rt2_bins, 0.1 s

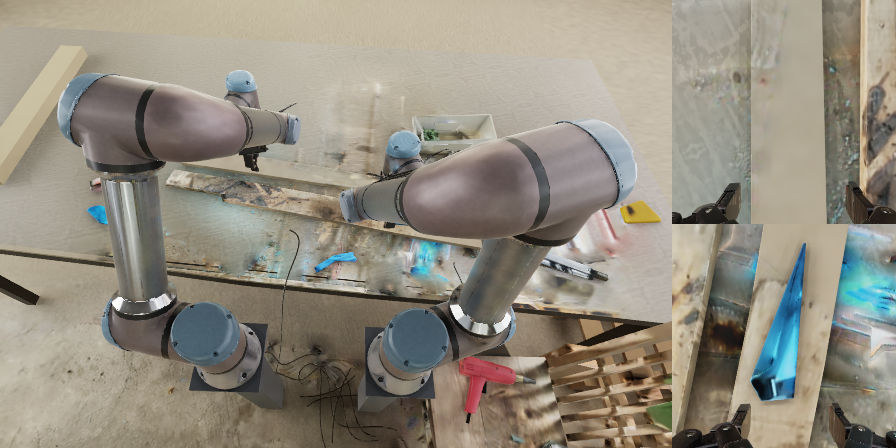R 418 -195 51, 0 0 -100, -100 1 0, 70. L 628 221 44, 0 0 -100, -99 17 0, 87. Camera -189 -41 976, 53 0 -85, 3 -100 2

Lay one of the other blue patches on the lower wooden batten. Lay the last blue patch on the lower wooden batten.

0 110 143 126 128 128 140 54 128 128 128 128 128 128 0
